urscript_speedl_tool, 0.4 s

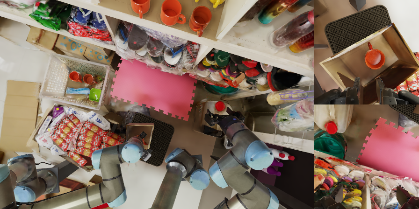R 302 775 23, -5 88 47, -100 -2 -8, 88. L -70 980 -138, -1 100 1, -68 0 -74, 30. Camera 1202, 4 100 6, 100 -4 0

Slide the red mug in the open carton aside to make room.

speedl(in_tool([0.000, 0.000, 0.000, 0.00, 0.00, 0.00]), a=5) # right
rq_move(0) # right
speedl(in_tool([0.016, -0.011, 0.020, 0.00, 0.00, -0.05]), a=5) # left
rq_move(170) # left
